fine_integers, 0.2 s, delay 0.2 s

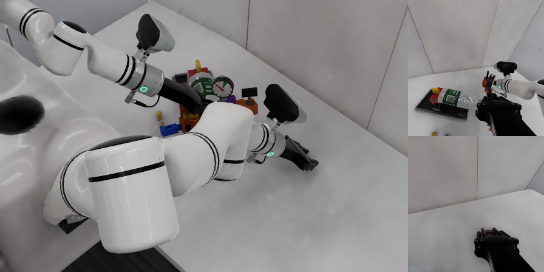R 537 -138 28, 67 -22 -71, -31 -95 1, 34. L 388 21 184, 65 -44 -62, -42 -89 19, 8. Camera -194 -531 1012, 47 46 -75, 70 -71 0
53723,-13784,2761,27622,-4280,11320,3361,38832,2143,18427,25106,-4544,11210,791

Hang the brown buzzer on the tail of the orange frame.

53989,-13963,2960,27565,-4375,11435,0,38824,2135,18422,25103,-4550,11205,0
